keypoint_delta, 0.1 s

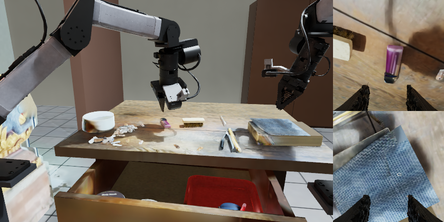R 348 185 696, -32 94 15, 54 5 84, 39. L 5 215 768, 0 95 30, -94 9 -31, 39. Camera 287, 0 29 96, 100 0 0

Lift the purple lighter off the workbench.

R494470494498500507504496514 L501509497491497503484504497
